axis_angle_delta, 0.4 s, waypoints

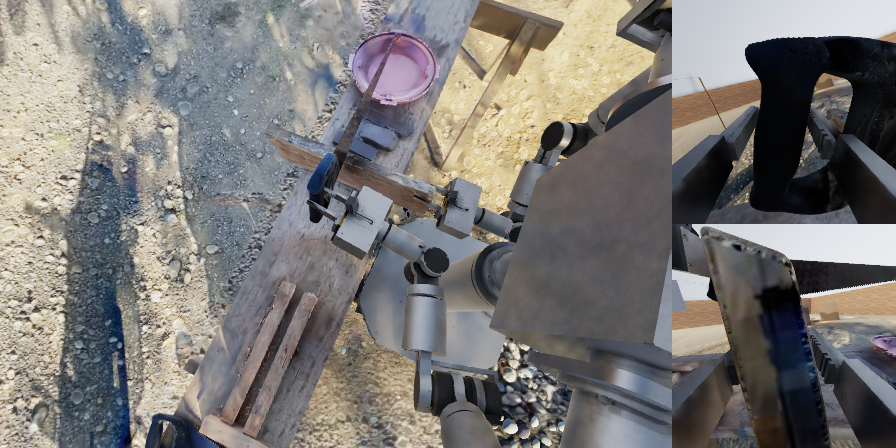R 266 -125 171, 99 5 13, 6 -99 -8, 40. L 476 47 301, 99 -6 9, -3 -96 -27, 40. Camera 334 250 942, 12 -25 -96, -90 -43 0

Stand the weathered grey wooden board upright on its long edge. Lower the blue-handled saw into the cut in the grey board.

right position: 0.0 0.0 -0.1; rotation: 0.80 -0.60 0.01 1.1; gripper: 0.0
left position: -0.2 -0.4 0.7; rotation: 0.82 -0.55 -0.17 2.8; gripper: 0.0
